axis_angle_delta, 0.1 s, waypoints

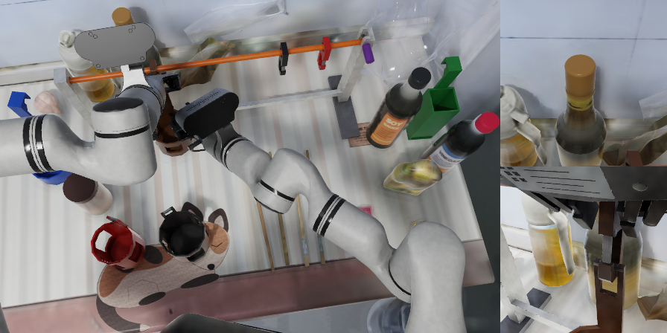R 475 213 95, 49 66 -58, 76 -64 -8, 32. L 479 246 211, 60 23 -77, 36 -93 0, 24. Camera 137 6 892, 31 7 -95, 21 -98 0

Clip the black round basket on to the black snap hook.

right position: -0.5 -0.1 1.0; rotation: 0.16 0.61 0.78 0.9; gripper: 3.2
left position: 0.0 0.0 0.0; rotation: -0.49 0.21 0.84 0.5; gripper: 2.5
